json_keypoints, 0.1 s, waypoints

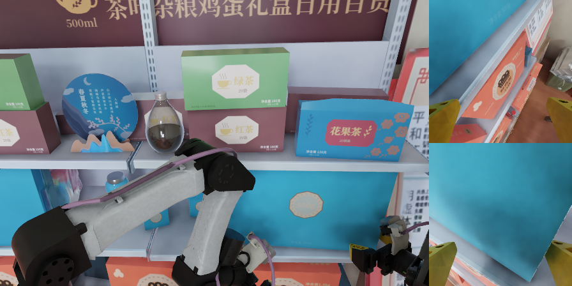R 363 -344 -253, 85 49 -21, 50 -87 0, 94. L 297 -56 -293, 54 -62 -56, -81 -57 -15, 94. Camera -238 8 364, 88 6 -47, 5 -100 -3
{"right": {"points": [261.5, -402.6, -228.0, 334.7, -294.4, -252.5, 391.8, -393.6, -253.0]}, "left": {"points": [231.2, 18.4, -226.0, 250.2, -88.9, -302.1, 342.8, -24.0, -284.5]}}

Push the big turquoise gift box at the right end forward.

{"right": {"points": [259.7, -417.4, -223.7, 331.8, -308.0, -246.1, 390.0, -406.5, -247.6]}, "left": {"points": [245.8, 29.4, -212.7, 279.3, -77.5, -284.2, 364.4, -4.2, -262.3]}}
